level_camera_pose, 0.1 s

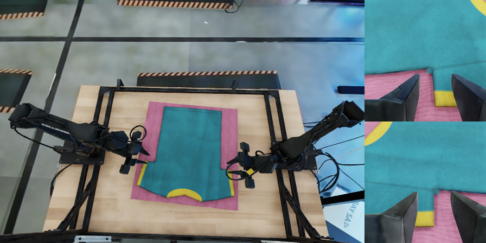R 204 889 208, -75 66 -1, -1 0 100, 31. L -150 890 247, 73 66 -17, -23 0 -97, 31. Camera 1034, 0 90 43, 100 0 0
R551722302425566499499500600031 L463723312573566483477500403031

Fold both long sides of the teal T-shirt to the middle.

R551723301424566500499499600032 L463723311573567484478501402032
